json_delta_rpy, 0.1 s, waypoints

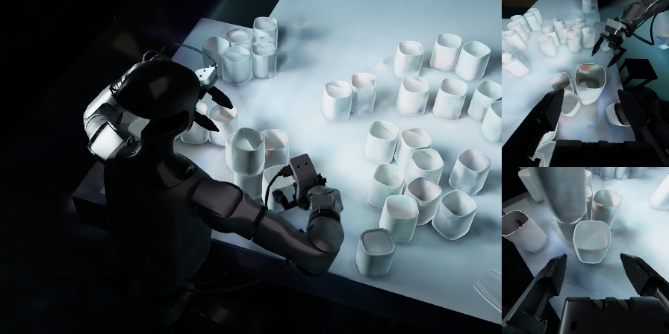R 272 -123 107, 37 72 -59, 88 -47 -2, 79. L 275 75 223, 22 -81 -54, -96 -27 2, 79. Camera -559 -606 1220, 55 40 -74, 58 -81 0

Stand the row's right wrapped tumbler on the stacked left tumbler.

{"right": {"position": {"x": -0.1, "y": -0.1, "z": 0.0}, "rotation": {"roll": 0.1, "pitch": -0.3, "yaw": 0.0}, "grip": 1.00}, "left": {"position": {"x": -10.8, "y": 38.2, "z": 47.2}, "rotation": {"roll": -6.0, "pitch": -1.5, "yaw": -0.3}, "grip": 1.00}}
